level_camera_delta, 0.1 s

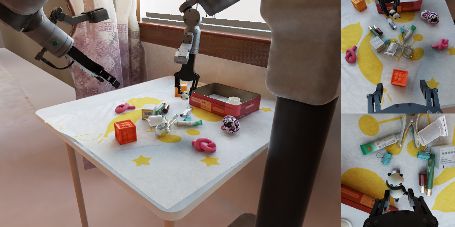R 53 288 873, -10 99 -11, -97 -7 24, 36. L -171 185 654, 53 71 47, 66 -1 -75, 72. Camera 384, 0 40 92, 100 0 0

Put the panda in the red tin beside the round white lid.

R515497525504483499490 L500500500
